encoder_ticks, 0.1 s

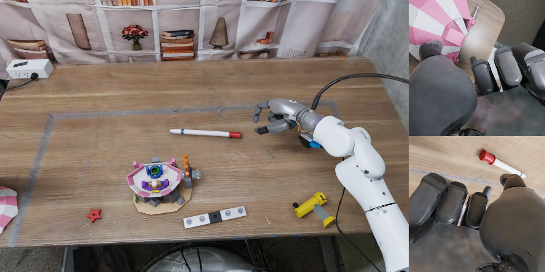R joints -54 -40 -4 -105 -26 -1 37, 574 -206 133, 8 50 -86, -99 16 0, 23, tips -46 -148 232, -45 -178 232, -14 -138 140, 5 -143 133, 21 -150 124. L joints -5 74 82 -82 14 58 -56, 429 614 73, -52 -19 -83, 10 95 -28, 59, tips -73 134 223, -73 204 222, -32 150 130, -10 154 129, 2 168 110. Camera 34 -9 875, 57 -4 -82, -7 -100 0
1429,1598,2008,848,1756,2035,2465,23,-46,-148,232,-45,-178,232,-14,-138,140,5,-143,133,21,-150,124,1988,2895,2980,1120,2208,2705,1414,59,-73,134,223,-73,204,222,-32,150,130,-10,154,129,2,168,110

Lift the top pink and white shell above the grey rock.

1429,1598,2008,848,1756,2035,2465,25,-46,-148,232,-45,-178,232,-14,-138,140,5,-143,133,21,-150,124,1988,2895,2980,1120,2208,2705,1414,61,-73,135,223,-72,203,222,-32,150,130,-10,154,129,2,168,110
